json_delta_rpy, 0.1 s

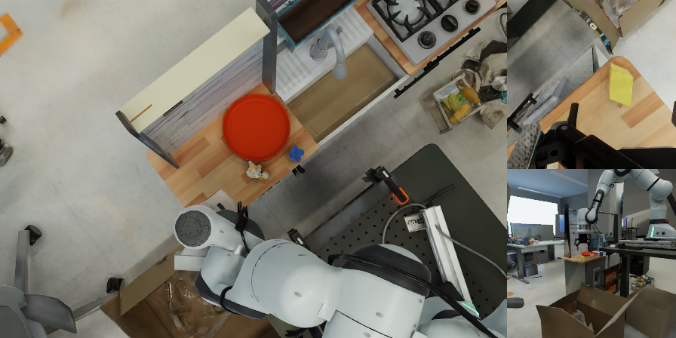R 499 306 96, 0 0 -100, 61 79 0, 89. Camera 464 190 1400, 6 -4 -100, -58 -82 0

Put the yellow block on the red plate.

{"arm": {"position": {"x": 0.6, "y": 1.0, "z": -2.7}, "grip": 0.97}}
